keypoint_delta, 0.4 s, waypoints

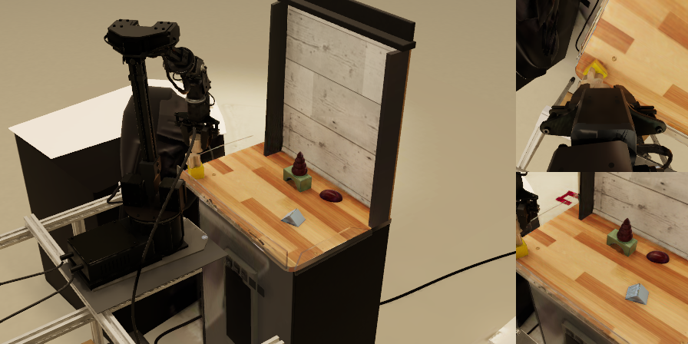R -125 681 1221, 0 100 3, 92 1 -40, 28. Camera 775, 0 53 85, 100 0 0

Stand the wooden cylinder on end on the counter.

R605530389524502480474501502
